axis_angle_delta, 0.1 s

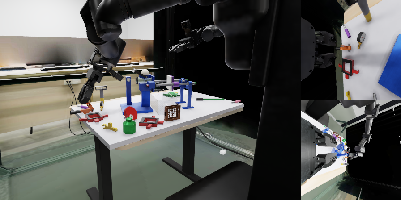R 487 -100 289, -19 93 -32, 98 15 -13, 22. L 501 450 67, 6 50 -86, -100 9 -1, 30. Camera -407 690 313, 79 -55 -26, -57 -82 0

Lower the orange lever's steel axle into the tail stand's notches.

right position: 0.0 0.0 0.0; rotation: -0.88 0.37 -0.28 0.1; gripper: 2.3
left position: 0.5 -0.2 -0.2; rotation: -0.21 0.11 0.97 2.1; gripper: 3.0
